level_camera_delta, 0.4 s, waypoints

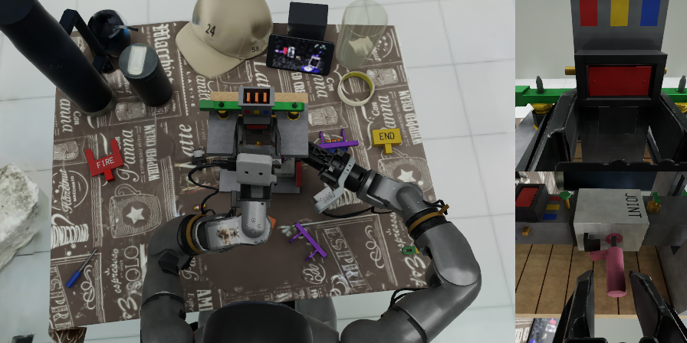R 64 711 248, -86 1 51, -1 -100 -1, 27. L -12 591 256, 3 -14 99, 100 0 -3, 44. Camera 873, -2 96 27, 100 2 0

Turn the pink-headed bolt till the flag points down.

R502497503500502501501 L501507501497500502456
